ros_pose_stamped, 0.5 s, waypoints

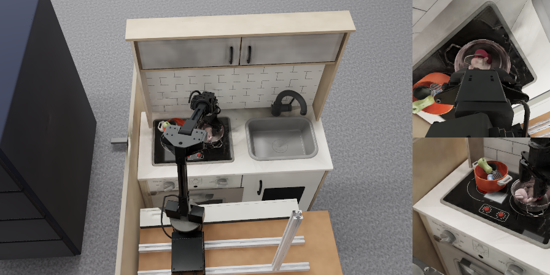R 309 -77 46, 1 0 -100, -59 -81 -1, 46. Camera -490 -46 1172, 56 -2 -83, -4 -100 -1
pose: {position: {x: 0.3087, y: -0.0770, z: 0.0462}, orientation: {x: -0.951, y: 0.310, z: -0.007, w: 0.003}}
gripper: {position: 0.0459}

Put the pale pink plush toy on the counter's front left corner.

pose: {position: {x: 0.3072, y: -0.0769, z: 0.0209}, orientation: {x: -0.952, y: 0.307, z: 0.000, w: 0.003}}
gripper: {position: 0.0456}
